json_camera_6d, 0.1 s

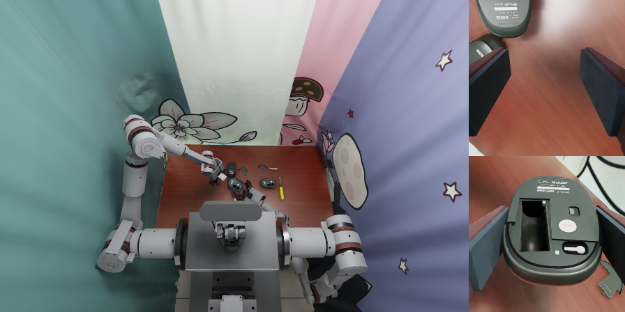R 8 161 1342, -68 -44 59, 52 -85 -3, 57. L -75 127 1263, 12 42 90, -62 74 -26, 49. Camera 1346, -1 -46 -89
{"right": {"position": [0.008, 0.161, 1.342], "rotation": [-0.513, -0.285, -0.810, 0.520, -0.854, -0.029], "gripper": 0.057}, "left": {"position": [-0.075, 0.127, 1.263], "rotation": [0.778, 0.526, -0.343, -0.617, 0.742, -0.262], "gripper": 0.049}}

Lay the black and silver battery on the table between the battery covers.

{"right": {"position": [0.017, 0.154, 1.351], "rotation": [-0.479, -0.304, -0.823, 0.434, -0.898, 0.079], "gripper": 0.017}, "left": {"position": [-0.064, 0.136, 1.265], "rotation": [0.743, 0.560, -0.366, -0.657, 0.715, -0.240], "gripper": 0.050}}
